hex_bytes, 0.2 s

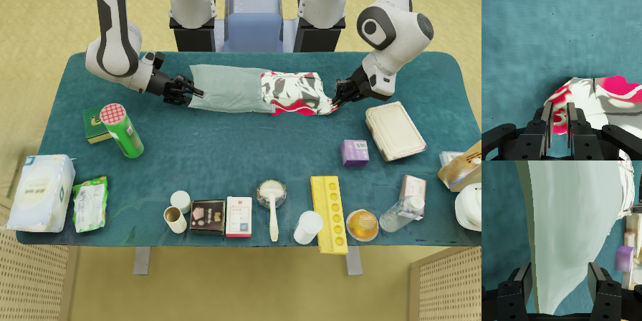R -144 887 668, 87 49 -7, 49 -87 -4, 45. L 314 892 659, -41 91 -1, -91 -41 -1, 11. Camera 943, 0 89 45, 100 0 0

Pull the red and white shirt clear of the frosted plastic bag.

78373B6D3800800800EA575A6A9769800800800FFF
